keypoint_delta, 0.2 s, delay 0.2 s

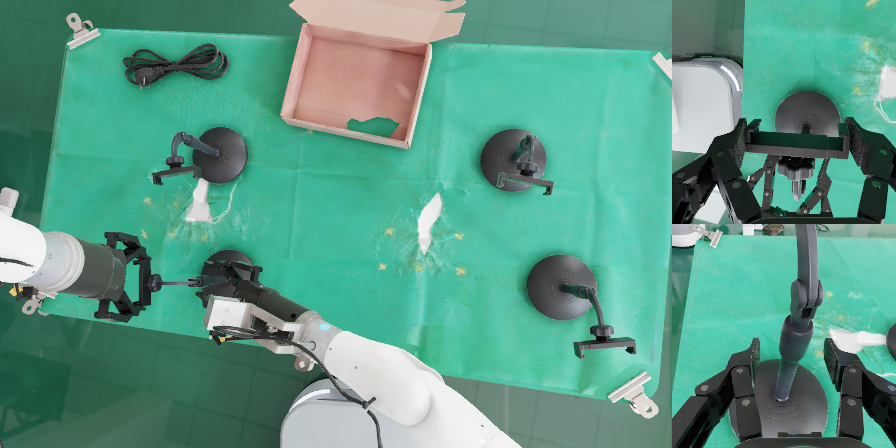R -385 861 -35, -85 42 31, 30 -10 95, 53. L -454 772 -39, -10 98 -15, 0 15 99, 75. Camera 969, -18 98 7, 98 18 0

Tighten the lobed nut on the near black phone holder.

R499460497502506509483446504 L502502500501498481501504519
